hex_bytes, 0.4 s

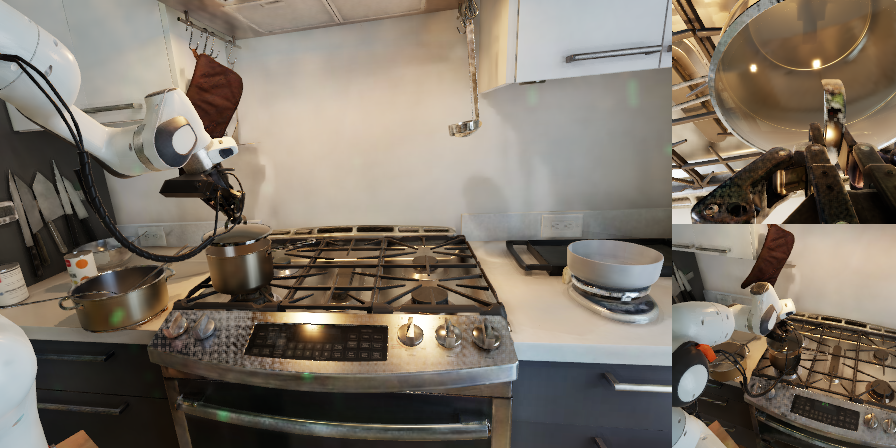R -281 206 912, 19 89 41, -90 0 43, 14. Camera 429, -2 26 97, 100 8 0

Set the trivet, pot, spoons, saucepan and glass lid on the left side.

8837F08B3807808801FEE
